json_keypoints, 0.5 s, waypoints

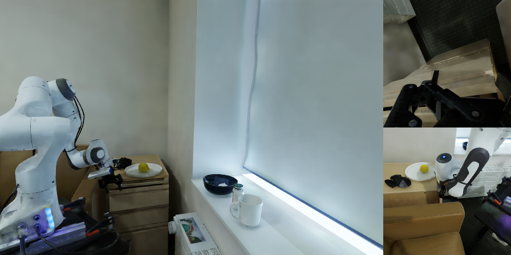R 455 286 136, 19 -22 -96, -49 83 -28, 85. Camera -207 -846 709, 78 61 -13, 62 -79 0
{"arm": {"points": [431.9, 311.6, 251.0, 480.2, 242.4, 150.8, 429.0, 328.9, 121.2]}}

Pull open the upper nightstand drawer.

{"arm": {"points": [417.7, 223.7, 251.5, 459.9, 146.6, 154.5, 406.9, 230.5, 121.2]}}
